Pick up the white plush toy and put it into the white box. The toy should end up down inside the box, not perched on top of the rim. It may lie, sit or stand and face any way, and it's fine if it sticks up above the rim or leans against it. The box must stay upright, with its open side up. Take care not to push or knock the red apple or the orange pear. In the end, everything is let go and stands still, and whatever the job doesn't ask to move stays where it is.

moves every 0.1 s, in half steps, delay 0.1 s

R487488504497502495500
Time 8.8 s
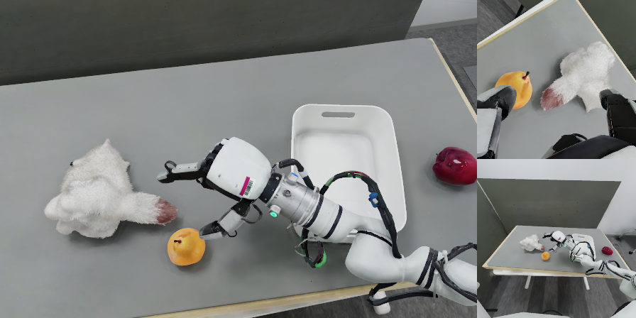C561 R478652313425566492443443560093e596641269

R476476506494506489500
R466466508494506489500
R462468507494506491500
R457474510492508488500
R453478511493508486500
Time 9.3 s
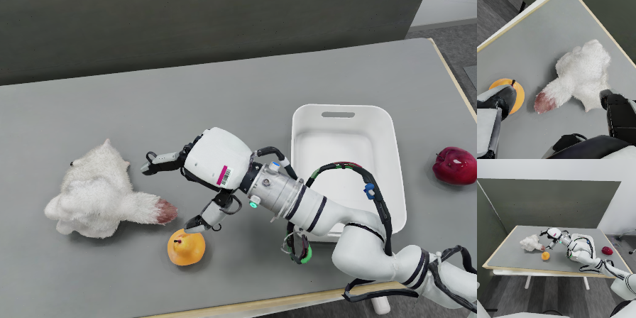C561 R471647315432573492441452565093e587644268

R447480512493508486500
R442484513491508484500
R436488514489510482500
R431492517488512479500
R445496510489508486500
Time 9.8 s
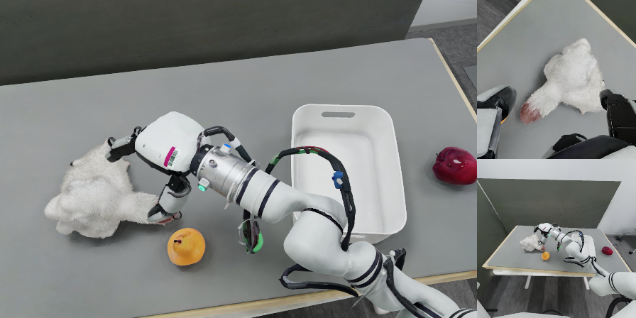C561 R456643319443582492441465573093e562646267

R449500508491506486500
R451506513491508484500
R450502506491506486500
R460504506492506488500
R470506506494504491500
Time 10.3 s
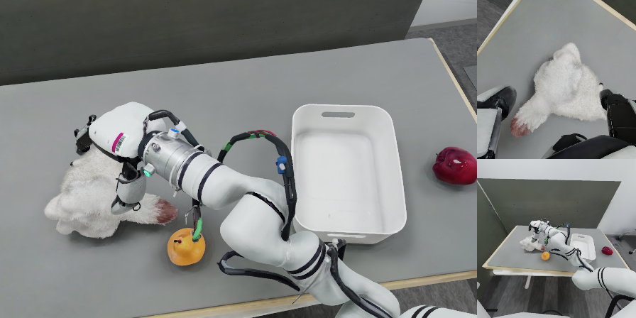C561 R443643322453587490442478578093e541639267

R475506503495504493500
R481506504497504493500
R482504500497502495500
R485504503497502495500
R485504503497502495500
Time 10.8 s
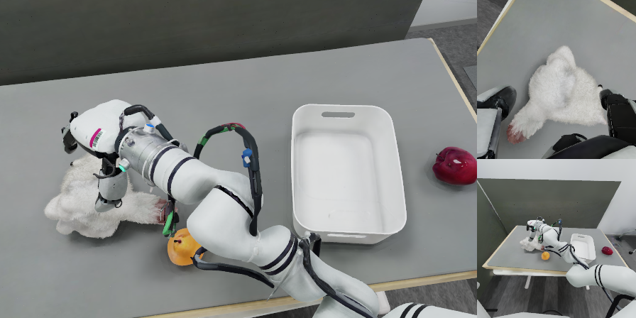C561 R438644323457590489444483581093e533634267

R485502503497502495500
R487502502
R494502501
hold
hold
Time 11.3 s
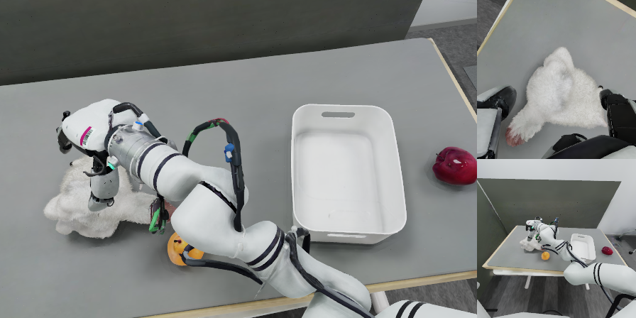C561 R435644323460591488444486582093e530631268

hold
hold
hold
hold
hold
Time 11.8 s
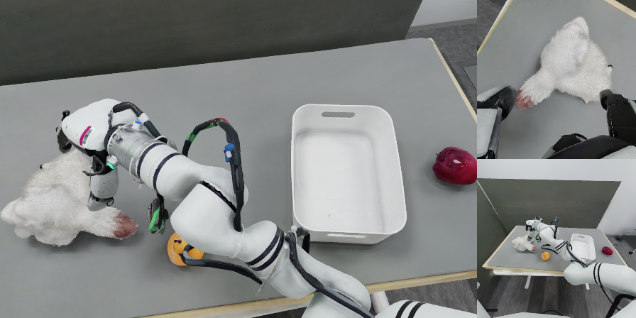C561 R435644323459591488444486582093e530631268

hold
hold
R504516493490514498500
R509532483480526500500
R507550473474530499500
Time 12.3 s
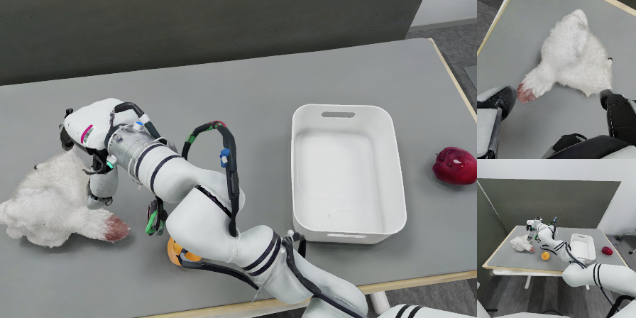C561 R436645323458590487450489586093e528630265

R508556479474532499500e488498469
R498556477474530499500e491494486
R500564482476528495500
R493562482476526497500
R493562484478526498500
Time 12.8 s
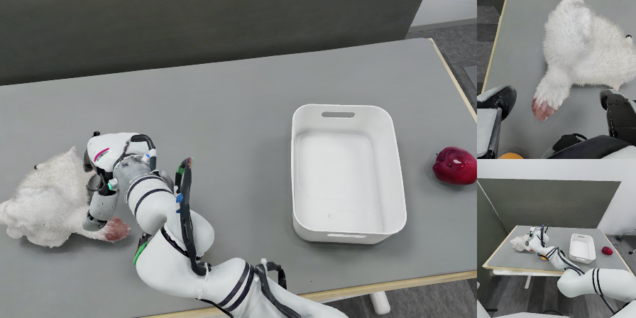C561 R436658319451585480477509597093e524628258

R493568486482522497500e492486519
R489572484485516495500e495486527
R495570493496506491500
R495562495
R493548495
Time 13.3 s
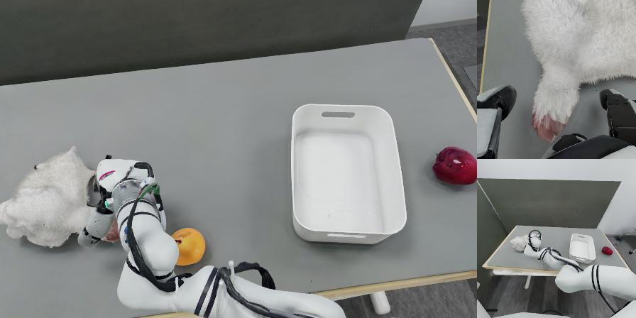C561 R432673316448582477492522597093e521624260

R497536495
R498520498500498498460
R500508498500498498460
R500500502500500500460
R502500502500500500460
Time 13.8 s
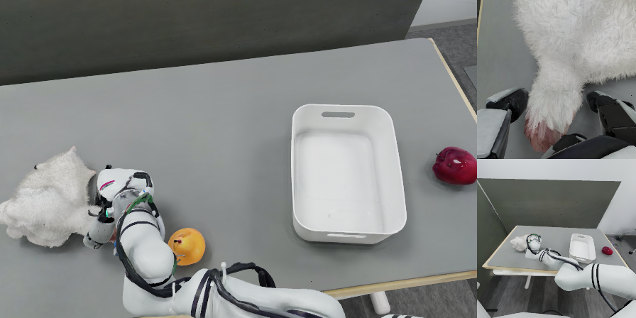C561 R431678316450583477491522597061e520623261

R502502500500500500460
R502502500500500500460
R502502500500500500463
R502502500500500500463
R502502500500500500463
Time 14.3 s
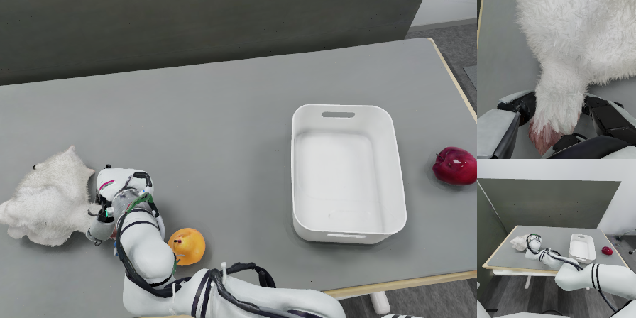C561 R431678316449583477491521597040e521624261

R509502485500494500490
R516500471500486500490
R518496461500482502490e544550496
R518492461499482504490e546546503
R519490463504480501490
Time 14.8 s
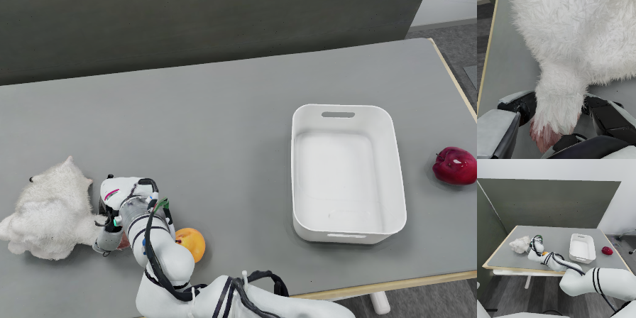C561 R435679309453583471481523596040e527631259

R513488466501482504490
R509488473501486504490
R505490485502492502490
R503490486500492502490e516508511
R505494487500492502490e517510516
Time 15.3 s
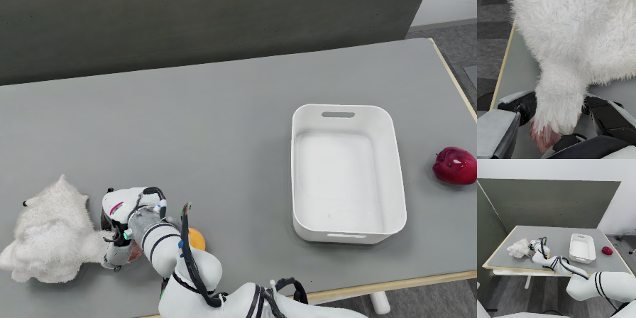C561 R438679302457583465469522592040e534637258

R506494489502494500490
R503492486502494502490
R503496484502492502490
R505496487502492500490
R502492490
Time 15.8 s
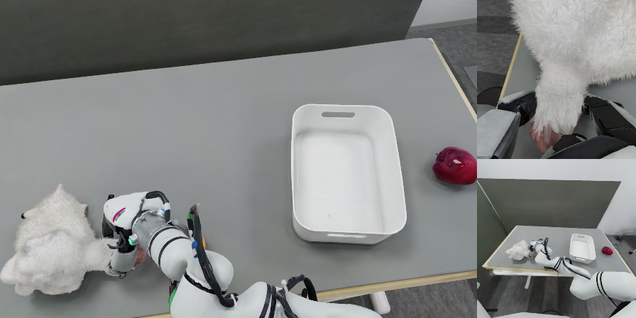C561 R441679299459583463463522590040e537639259

R499492496
hold
hold
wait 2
R498498500500500502540
R498498500500500502540
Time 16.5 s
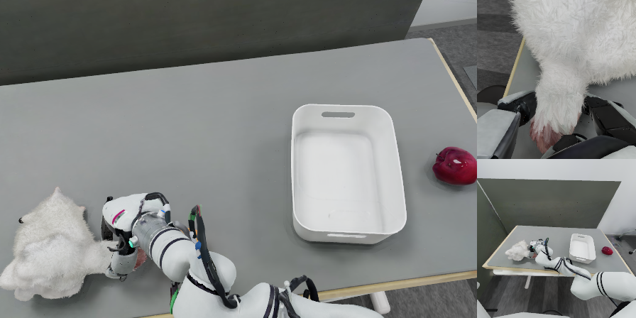C561 R441678298459583463462521590040e538639259

R500498500500500500540
R502502500500500500535
R500502500500500500527
R500500500500500500518
R500500500500500500511
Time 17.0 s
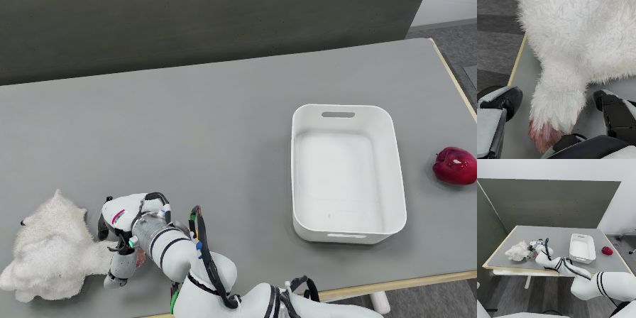C561 R440678298459583463462521590082e538640259

R500500500500500500507
R500500500500500500505
R500500500500500500505
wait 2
R505472505502496500500
R508442510506494501500
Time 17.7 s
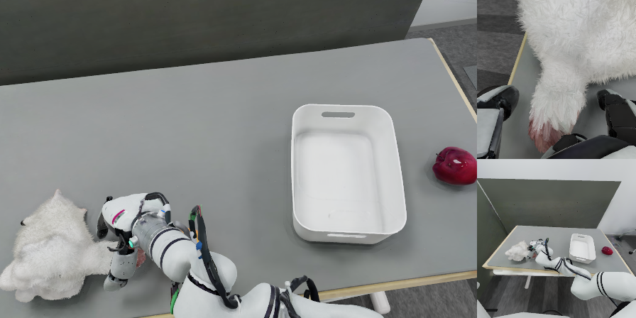C561 R441677298460583462461521590088e538639260

R501410516517488505500
R496398511523480507500
R480396506523478507500
R469398504523478507500
R445414497525478507500
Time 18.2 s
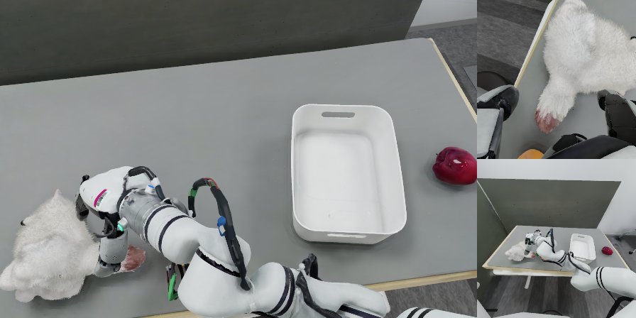C561 R439656300462587470447506585088e537636266

R428430492525478507500
R437464488518482503500
R459490492510490502500
R474504495506494499500
R476500495506494499500
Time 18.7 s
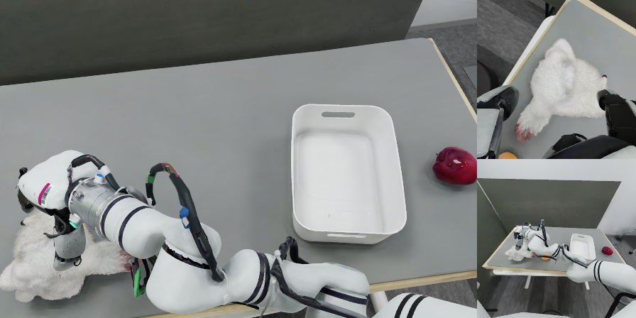C561 R427644298462590478436492577088e531630271

R478496498506496501500
R482500497504496501500
R484500497504496501500
R484498497
R485498495504496501500
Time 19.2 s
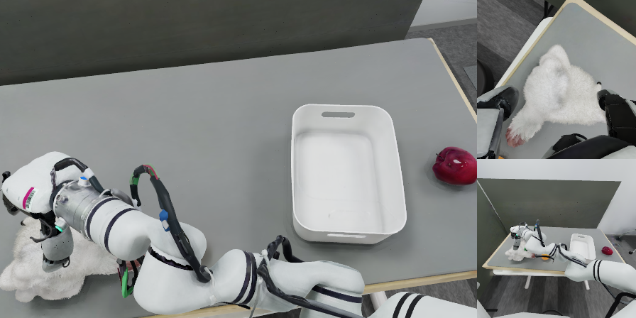C561 R422644298462591480433488574088e529627271

R490498498e500492512
R496498499e502494513
hold
hold
hold
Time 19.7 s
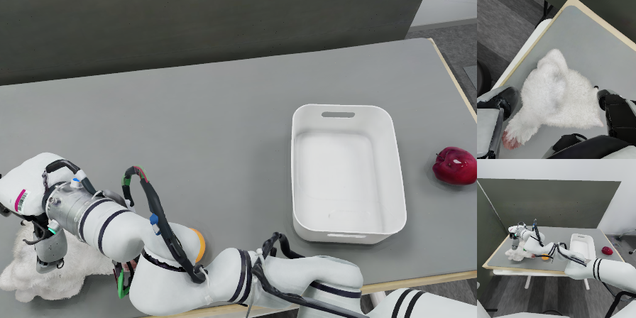C561 R420644297462591481432487572088e528627271

hold
R498520491500508500500
R495540483500516500500
R491562474498512498500
R488570479498510498500
R490564488
R491556486e502502498
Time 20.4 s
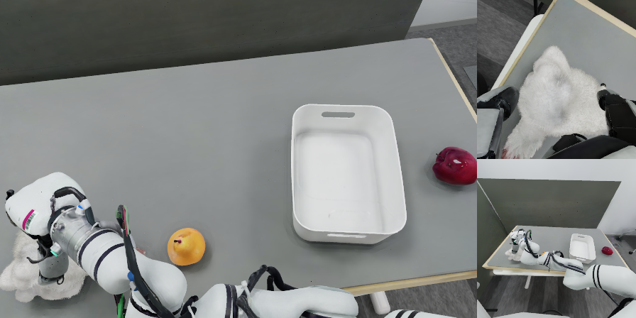C561 R418653295460590486441486579088e527629264

R491540494e502500509
R496532499
R498516500502498498460
R498506498502498500460
R498500498502498500460
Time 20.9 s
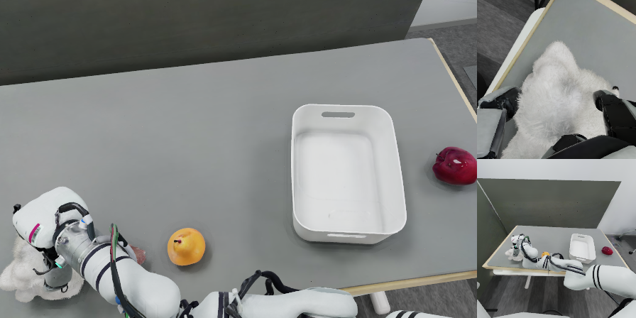C561 R417663294461591485440487579072e527629263

R500502498500500500460
R500500498500500500460
R500500498500500500460
R500500500500500500460
R500500500500500500460
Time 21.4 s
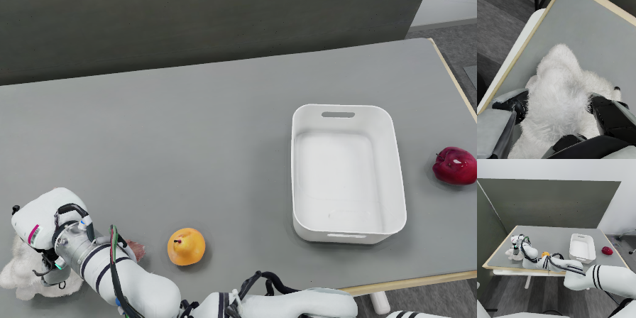C561 R417663293460591485440487579053e527629263

R502482500
R504466501
R504438503
R505420505
R509406506496498507490e501482539
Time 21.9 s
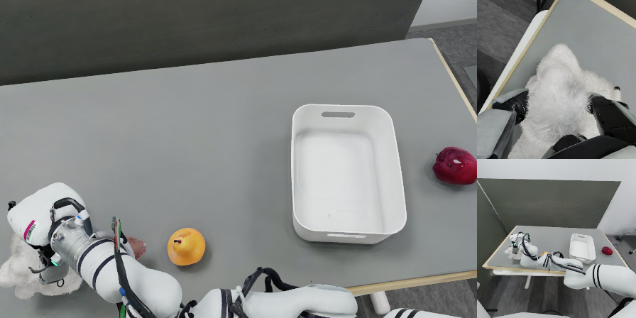C561 R418656293462591485440488579053e527629265

R515402509492496509490e505482548
R533406517494494509490
R546410517492494511490
R531446516495498507490
R509472508
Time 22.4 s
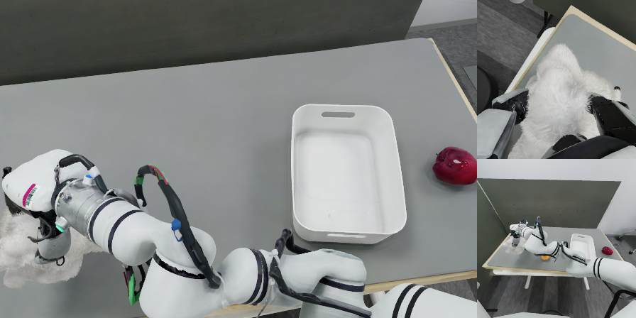C561 R425636296458588478437490577053e529626274

R498494498
R498496500
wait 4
R529492508505498495490
R558488516509496485490
R557486519509498485490
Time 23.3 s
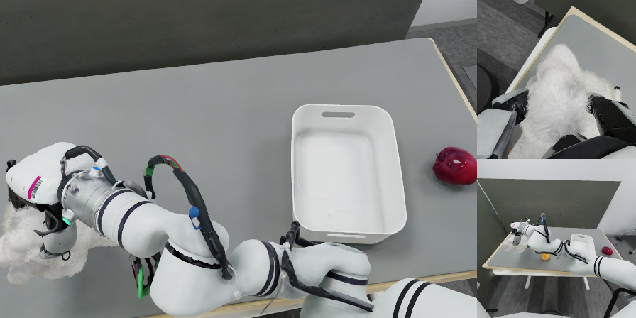C561 R430634296461589478435490576053e531626277

R556488517507498487490
R566494517507496485490
R573496523507498485490
R544494515506500491490
R544496513504500491490
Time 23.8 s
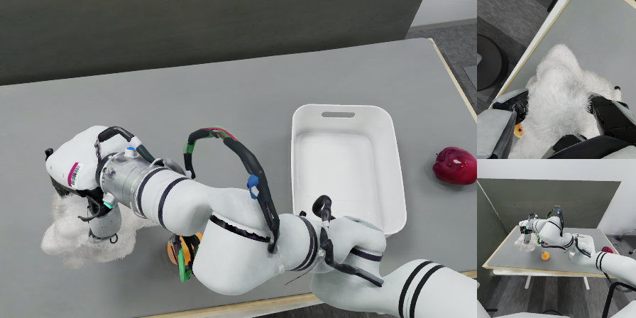C561 R445633301473595483432494573052e536624285

R560498516507498487490
R573498524507500485490
R544496515504500491490
R544496513504500491490
R560500514505498487490
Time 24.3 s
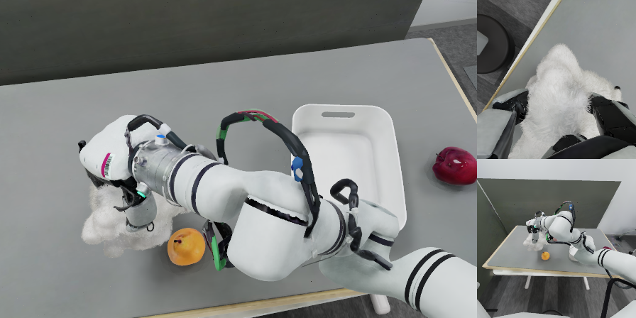C561 R458632304483598487431498572052e540622290

R573498523507500485490
R544496515504500491490
R544496513504502493490
R560500516504500489490
R575500523505502485490
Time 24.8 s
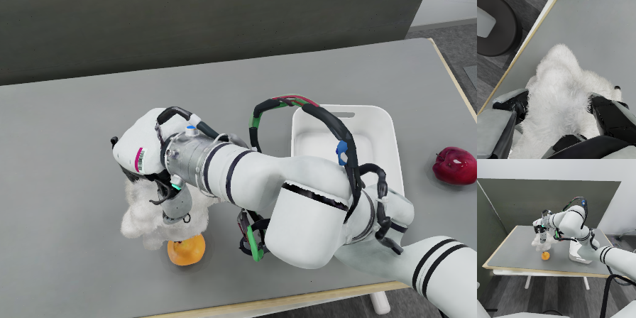C561 R471632308494599491430502572052e545620294

R546498515504502491490
R546498513504502491490
R560500516502500488490
R573498523503504486490
R546498515502504492490
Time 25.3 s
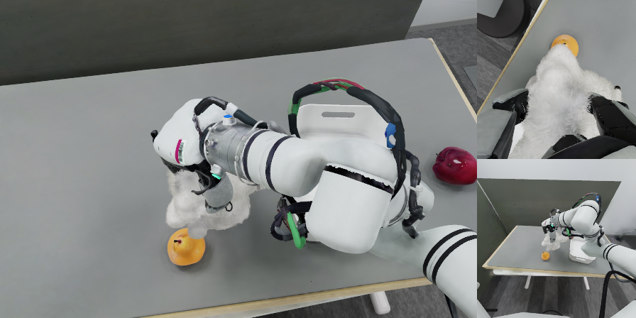C561 R486633312505600494431507572052e550617299

R546498513504502491490
R560500516502502488490
R573500523503504486490
R546498515502502492490
R546498513502504492490e537480518
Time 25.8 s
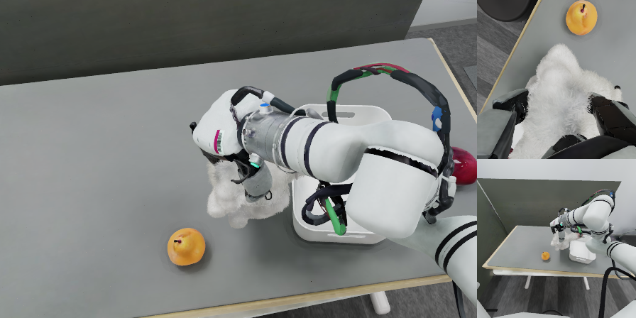C561 R500633316514599496434512574052e557615302

R560500516502504488490e549474522
R575500525505506485490
R546500513502502492490
R546498513502504492490
R560500516502504490490e553476512
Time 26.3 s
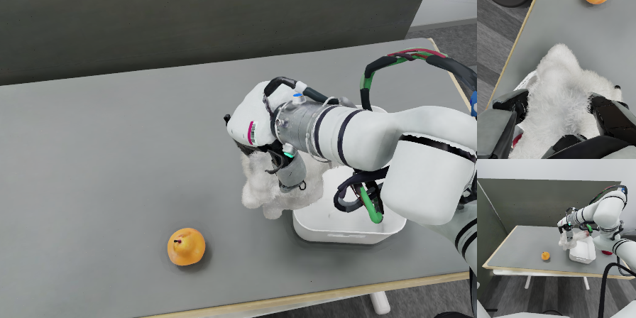C561 R513632319522598497437517576052e566611306

R573500521500506488490e569470512
R546498515502504492490
R544502515502504492490
R560508516500506490490
R573510521500510488490e568482495
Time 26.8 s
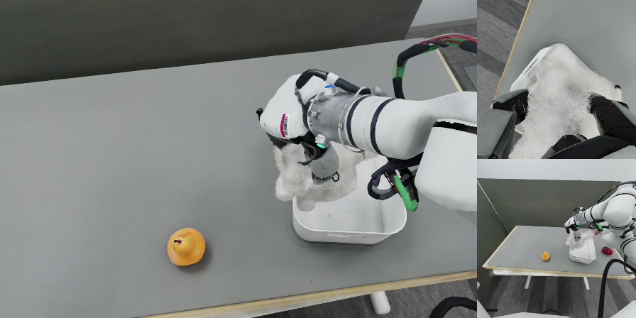C561 R527633323530595496441521578052e577607307

R545508511500504492490e554480496
R540520512502504492490
R546536513500506490490
R560546514498510487490
R535556509499504494490
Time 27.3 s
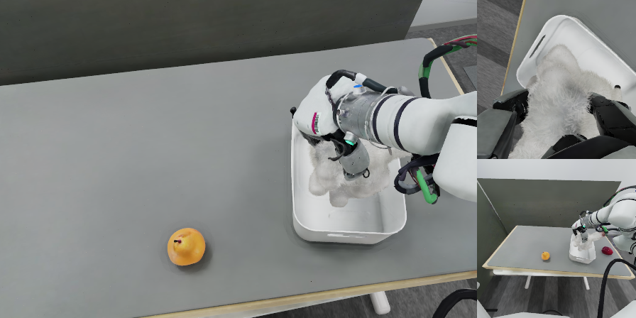C561 R540638327537593494448526581052e590607304

R516568503
R504568499
R505558497
R502546498
R502536498
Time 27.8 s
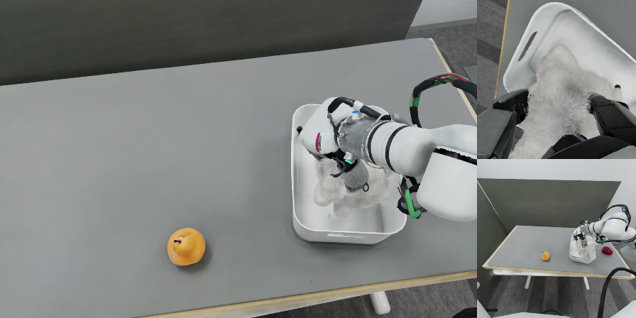C561 R543653328539592493449527582052e599613298

R502530498
R502522498
R502518498
R502516500
R504518501
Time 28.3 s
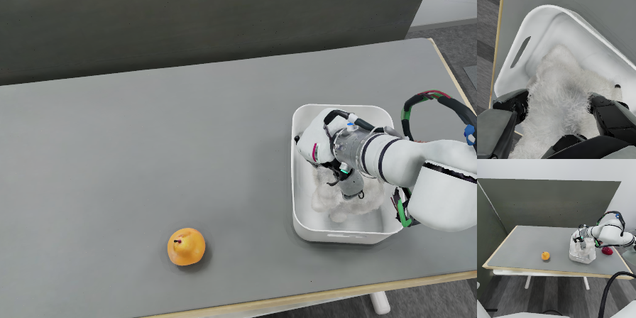C561 R543659328539592494449527582052e601616295

R504518501
R504516501
R502512500e504496501
R502508500
R504502501
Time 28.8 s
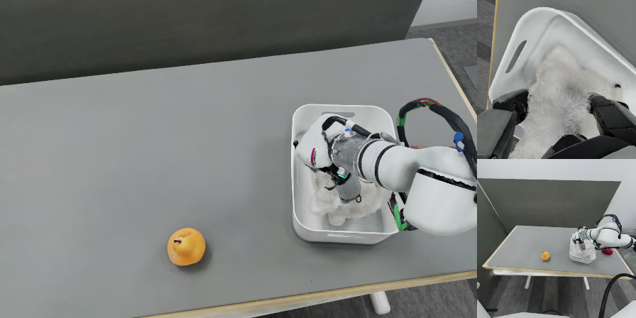C561 R543663328539592493449527581052e602616294

R504500501
R504500503
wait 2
R502500500500502498540
R502500500500502498540
R500500498500500500538
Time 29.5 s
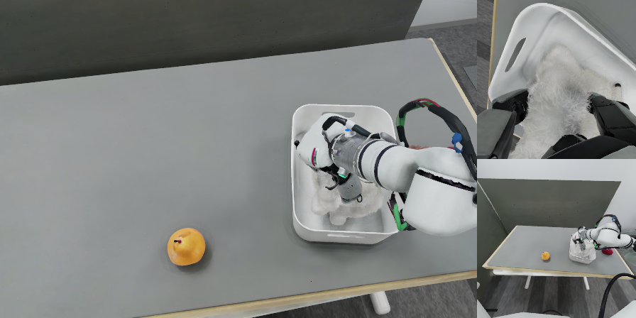C561 R544663328539592494450527582053e603616294

R500502498500500500523
R500502498500500500515
R498500500500500500509
R498500500500500500506
R500500500500500500505
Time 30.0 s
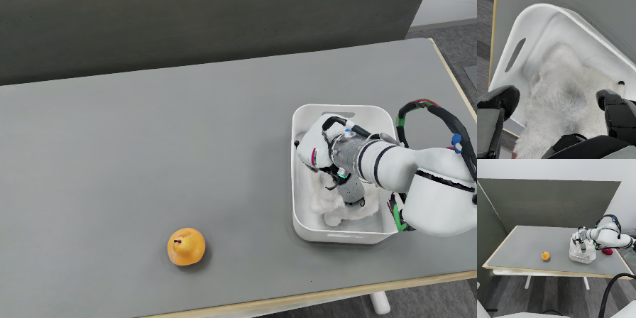C561 R544663328539592494450527582086e602616294

R500500500500500500505
hold
R496472501
R489446502
R482416507
R483406505
R484398507
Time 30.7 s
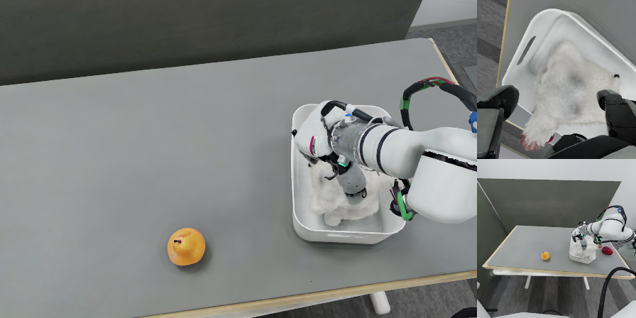C561 R541651328539592493449528582088e596612299

R487398506
R493438505
R498480502
R503502496
hold
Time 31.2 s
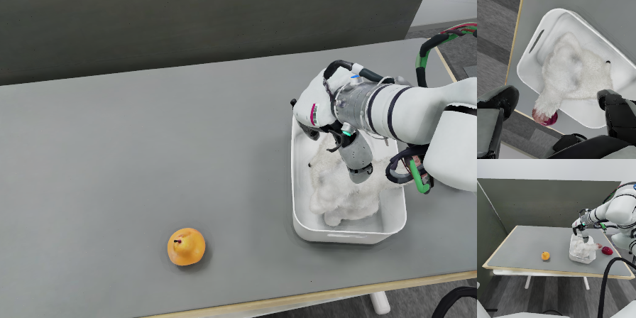C561 R539636329539592494450527582088e587604306

hold
hold
hold
hold
hold
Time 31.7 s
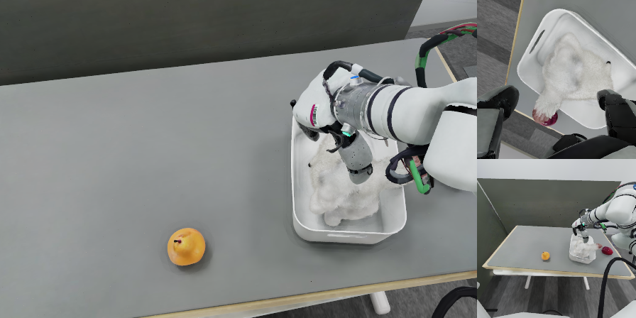C561 R539636329539592494450527582088e587604306

hold
hold
hold
hold
hold
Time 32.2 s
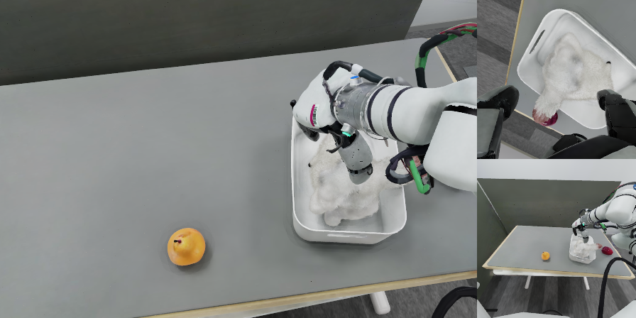C561 R539636329539592493450527582088e587604306

hold
hold
hold
hold
hold
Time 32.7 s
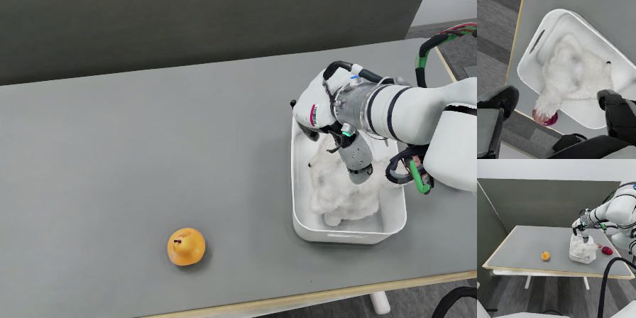C561 R539636329539592494450527582088e587604306

done
